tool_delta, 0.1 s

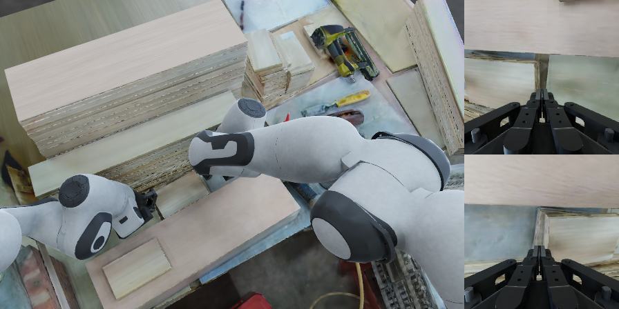R -69 1027 479, -35 93 -8, -76 -33 -55, 1. L -234 1028 373, 26 94 23, -79 34 -50, 1. Camera 1097, 0 88 47, 100 0 0

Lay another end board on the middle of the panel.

R499500500500499500499 L499500500500500500499
